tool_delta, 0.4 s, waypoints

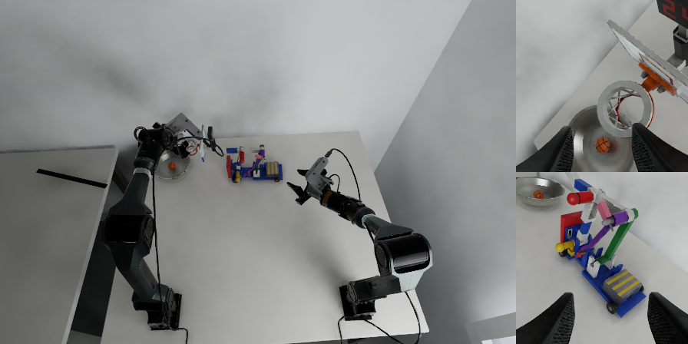R 128 849 554, -64 39 66, 64 -22 74, 56. L -276 768 664, 6 74 67, 72 43 -55, 45. Camera 1029, 0 82 57, 100 1 0

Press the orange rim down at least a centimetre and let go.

R500500500500500500501 L498492544497506486499
